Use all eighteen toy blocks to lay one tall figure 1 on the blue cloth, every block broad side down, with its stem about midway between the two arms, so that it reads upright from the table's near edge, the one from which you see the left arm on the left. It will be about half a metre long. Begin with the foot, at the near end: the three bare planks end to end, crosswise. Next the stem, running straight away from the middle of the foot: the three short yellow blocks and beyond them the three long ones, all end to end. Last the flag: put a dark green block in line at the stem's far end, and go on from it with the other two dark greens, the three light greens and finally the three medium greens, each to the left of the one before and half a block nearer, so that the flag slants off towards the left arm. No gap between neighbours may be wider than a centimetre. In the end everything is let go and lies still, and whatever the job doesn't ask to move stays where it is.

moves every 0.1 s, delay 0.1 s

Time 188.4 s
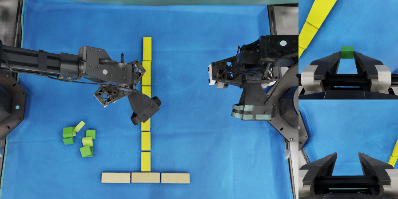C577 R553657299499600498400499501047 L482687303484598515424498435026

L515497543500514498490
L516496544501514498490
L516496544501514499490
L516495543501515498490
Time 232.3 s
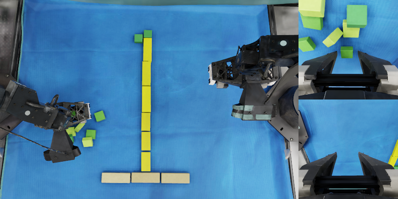C577 R553657299499600498400499501047 L441696280494598520402498481046

L502469482504500500500
L504465468509502500500
L504472458512503501500
L504480458512503501500
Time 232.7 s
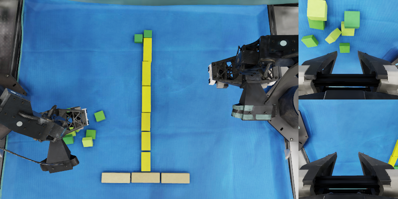C577 R553657299499600498400499501047 L441687271493595529402498481046

L503487463511502501500
L503492466511502501500
L503494468510502501500
L503496472509502501500
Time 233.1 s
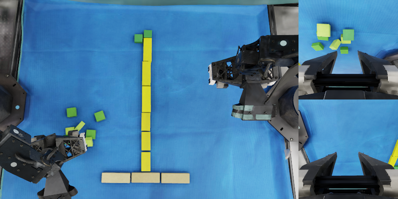C577 R553657299499600498400499501047 L442685259491590542402499482046

L502497477507502501500
L502497484504501500500
L502502493
L502506499501500499500
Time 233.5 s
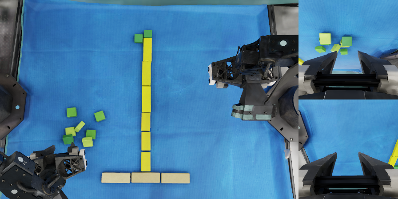C577 R553657299499600498400499501047 L442685253491587548401499484046

L502507502
L501507503
L500508504501500500500
L499508505
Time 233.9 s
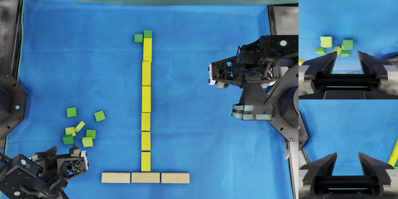C577 R553657299499600498400499501047 L442688253492587548401500484046

L498508506502500500500
L499505505
L499503504
L499501504
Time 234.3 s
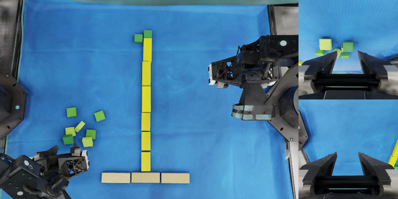C577 R553657299499600498400499501047 L442690254492587549401500484046

L498500503
L498500503
L498500503
L499500502
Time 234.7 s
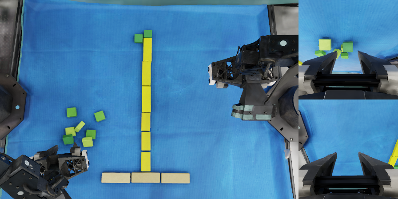C577 R553657299499600498400499501047 L442690254492586550401500484046

hold
hold
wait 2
L500504505497500499500
L499509508495500497500
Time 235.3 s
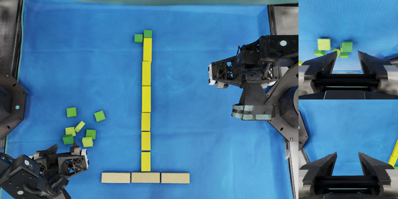C577 R553657299499600498400499501047 L441691255492586550401499484046

L501508508495500497500
L501507506497500498500
L500507505
L500507505
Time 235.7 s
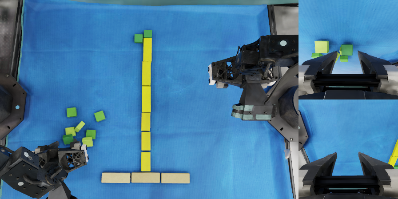C577 R553657299499600498400499501047 L441694257494589546401501485046

L500507505
L500506504
L500508504
L500509504
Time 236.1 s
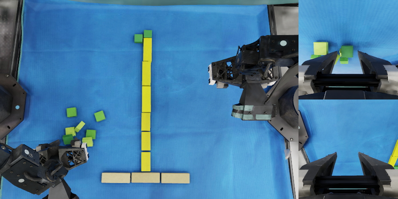C577 R553657299499600498400499501047 L441695258495589545401502485046

L500508504
L500506503
L500504502
L499503502
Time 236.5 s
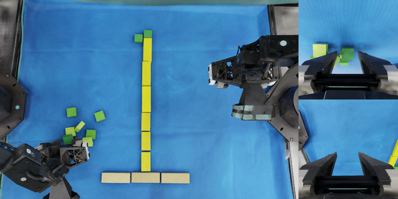C577 R553657299499600498400499501047 L442697259495589545401502485046

L499502502
L499503502
L499502502
hold
hold
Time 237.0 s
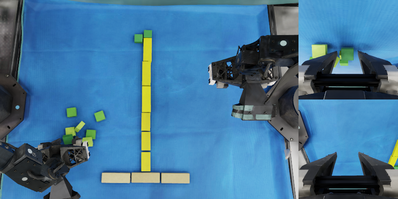C577 R553657299499600498400499501047 L441697259494589546401501484046

hold
hold
L500500499500500500467
L500500500500500500467
L500500500500500500480
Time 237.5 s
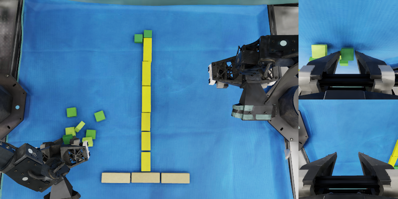C577 R553657299499600498400499501047 L441697259494589546401501484026

L500500499500500500488
L500500499500500500488
L500500500500500500488
L500486500
L500472501
L507462509496494496490
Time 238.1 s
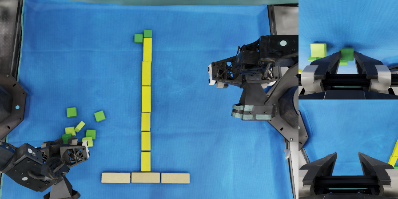C577 R553657299499600498400499501047 L440695261493588547401500484026

L514459516492487491490
L520468526490483489490
L521478532490483489490
L515487526492488492490
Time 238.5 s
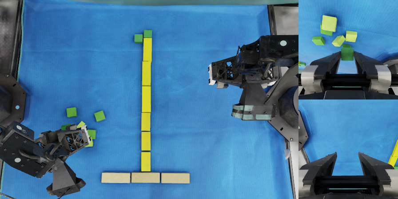C577 R553657299499600498400499501047 L446684269494592538406508466026

L514492527493488492490
L516495529493487492490
L515496526493489493490
L516497528493488492490
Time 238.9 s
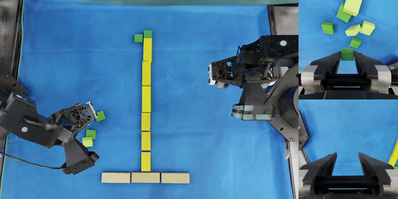C577 R553657299499600498400499501047 L452682279495595530414512451026

L518498530493487491490
L516498526494489492490
L516498528493488491490
L518498529493487491490
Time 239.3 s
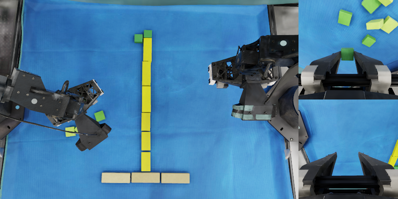C577 R553657299499600498400499501047 L457683289499597523423514438026

L516497527494488492490
L518497529494488491490
L523497530493487490490
L522497527494488491490
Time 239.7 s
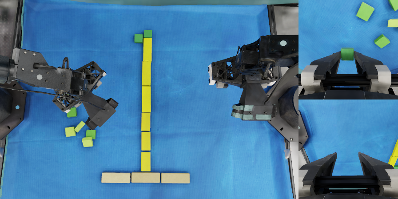C577 R553657299499600498400499501047 L461683299504599516435514425026

L522498530494487491490
L524498531493487490490
L522497528494489491490
L522496531495487491490
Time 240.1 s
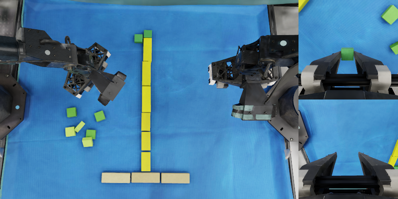C577 R553657299499600498400499501047 L467684310510599509450513415026

L525496533494486490490
L523496528495488491490
L522496532495487490490
L525496534494487489490
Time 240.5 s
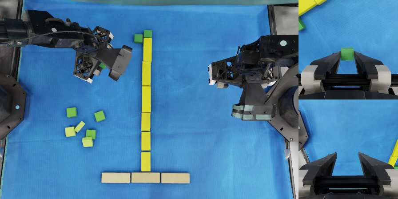C577 R553657299499600498400499501047 L472684320516599505465510407026

L522495531495488490490
L523495533495487490490
L526496535495486490490
L523496530496488491490
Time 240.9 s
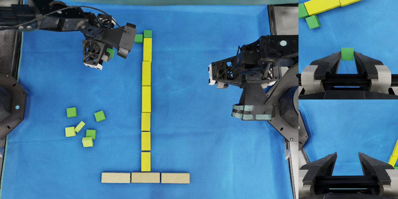C577 R553657299499600498400499501047 L478685331524597500481505402026

L523500529496488491490
L524503525496489491490
L524504524496489491490
L519500520498492492490
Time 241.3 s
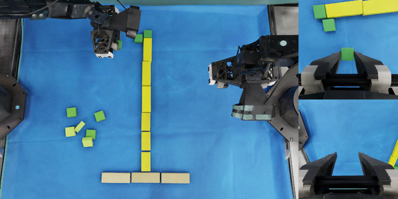C577 R553657299499600498400499501047 L483688340531595498496499400026

L517500514500495494490
L516501510501498495490
L516501508502499496490
L515500507501499496490
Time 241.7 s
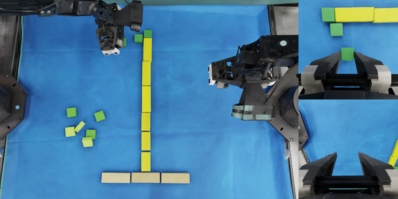C577 R553657299499600498400499501047 L486691342533594498501497400026

L514499506502499496490
L514498505502500496490
L513498506502500496490
L514498505501500497490
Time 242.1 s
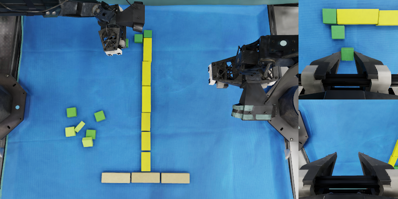C577 R553657299499600498400499501047 L487694343534594498502497400026

L513496505502500497490
L511493504502500497490
L510492503502500497490
L509493503502501497490
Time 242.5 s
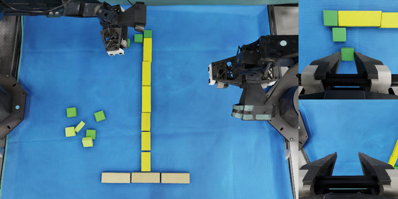C577 R553657299499600498400499501047 L488695344534594498502497400026

L509492503502501497490
L509492502501500497490
L507493502501501497490
L505495501
L503496501
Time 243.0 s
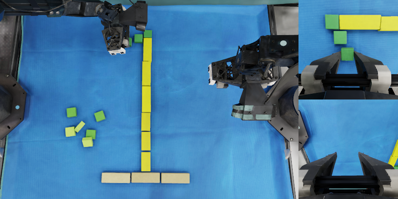C577 R553657299499600498400499501047 L490694344536593499502498400026

L501497501
L501497501
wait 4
L501501501
L502503501
L501503502500499500522
L500503501500499500522
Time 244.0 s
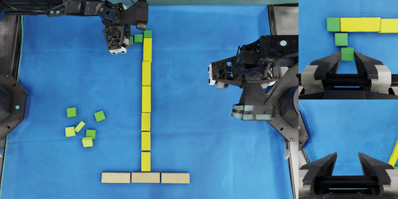C577 R553657299499600498400499501047 L491693345537593499502498400032

L500504500500499501515
L500504499
L499504499
L499504500
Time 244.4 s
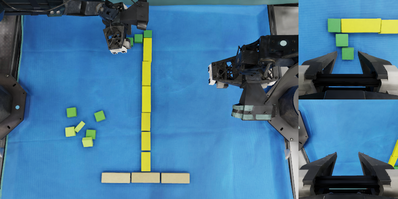C577 R553657299499600498400499501047 L491693345537593500502499400047

L499504499
L496491499
L494477498
L488471487500500501500
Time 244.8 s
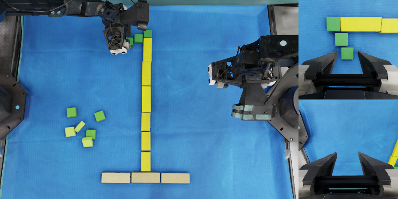C577 R553657299499600498400499501047 L490693344535594498502498400047

L483469478500499502500
L480476473500499503500
L478484467500500504500
L477489464500499505500
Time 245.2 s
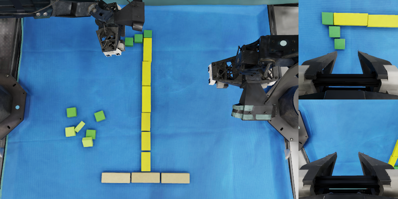C577 R553657299499600498400499501047 L485685337532595499504498400047

L476492462500499505500
L476494461500500505500
L474496461500500506500
L474496463500499506500
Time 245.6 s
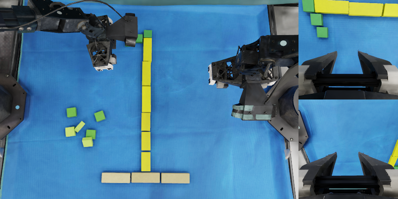C577 R553657299499600498400499501047 L479682324527596500507498400047

L474496463500499506500
L474496463500499506500
L474498463500499506500
L474498463500500506500
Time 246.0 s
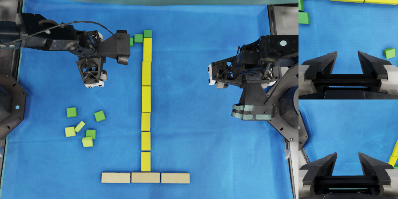C577 R553657299499600498400499501047 L472681312521598500510498400047

L474498462500500506500
L474498464500499506500
L473499464500499506500
L473499464500499507500
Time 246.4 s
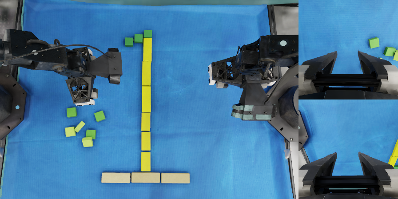C577 R553657299499600498400499501047 L465679299516599500512498401047

L473499465500500507500
L473499465500500507500
L473500465500499507500
L473500466500499506500
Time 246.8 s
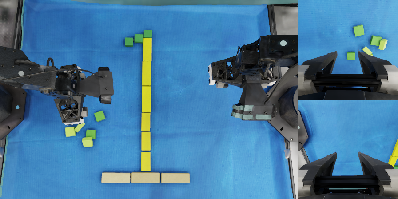C577 R553657299499600498400499501047 L458678286509600499515498401047

L474502467500500506500
L475504471500500506500
L478506475501500506500
L481506480501500506500
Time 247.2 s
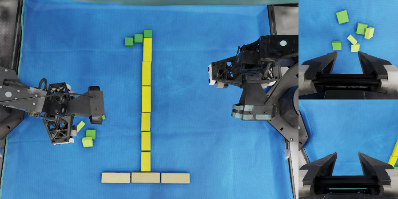C577 R553657299499600498400499501047 L452678274505600499516498401047

L485505488501500505500
L488510495501500504500
L491514499501499503500
L492516500501500503500
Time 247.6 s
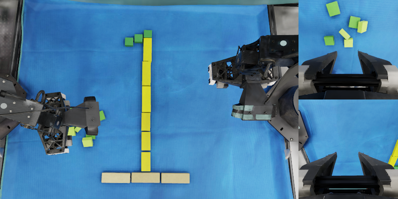C577 R553657299499600498400499501047 L450679270503600499516498401047

L492516500501500503500
L492516501501500503500
L491516501501500504500
L492516501501500504500
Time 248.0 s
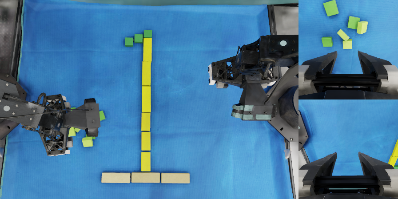C577 R553657299499600498400499501047 L449682270503600499517498401047

L492514501501500504500
L492511501501500503500
L492509502501500503500
L492508503502500503500
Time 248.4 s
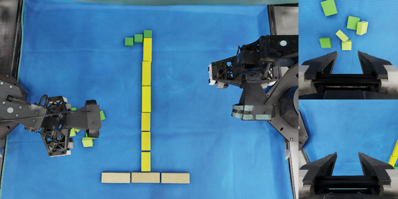C577 R553657299499600498400499501047 L449684269503600498517498401047

L492507503502500503500
L492507503501501504500
L495505502
L496504502
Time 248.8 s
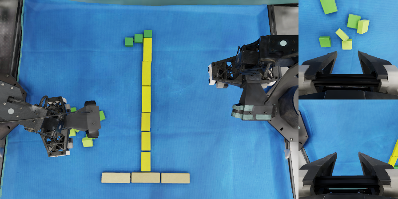C577 R553657299499600498400499501047 L448685269500600499516499401047

L498502502
hold
hold
hold
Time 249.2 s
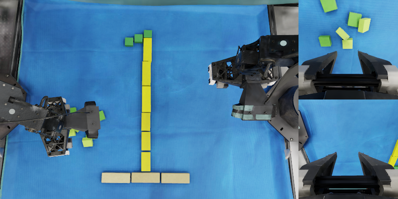C577 R553657299499600498400499501047 L447685269500600499516499401047

L499509502
L500516501
L500514501
L501513500
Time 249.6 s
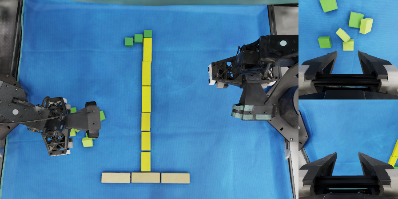C577 R553657299499600498400499501047 L447689270499600499516499401047

L501513500
L501513500
L501510500
L500509500
